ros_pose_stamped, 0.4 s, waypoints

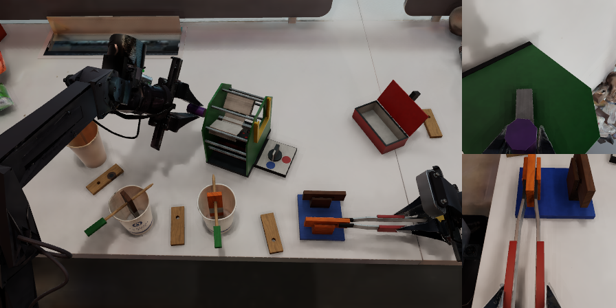R 319 -270 49, 1 79 -61, 100 -1 -1, 26. L 520 117 125, 40 -60 -69, 70 -28 66, 18. Camera 8 8 711, 57 5 -82, 4 -100 -4
right_pose: {position: {x: 0.3191, y: -0.2701, z: 0.0487}, orientation: {x: -0.639, y: -0.629, z: -0.313, w: 0.313}}
right_gripper: {position: 0.0258}
left_pose: {position: {x: 0.5195, y: 0.1171, z: 0.1246}, orientation: {x: 0.800, y: 0.452, z: 0.030, w: 0.393}}
left_gripper: {position: 0.0184}

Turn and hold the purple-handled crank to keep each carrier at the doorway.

right_pose: {position: {x: 0.3190, y: -0.2700, z: 0.0475}, orientation: {x: -0.639, y: -0.631, z: -0.313, w: 0.308}}
right_gripper: {position: 0.0408}
left_pose: {position: {x: 0.5360, y: 0.1076, z: 0.1312}, orientation: {x: 0.803, y: 0.465, z: 0.008, w: 0.373}}
left_gripper: {position: 0.0058}
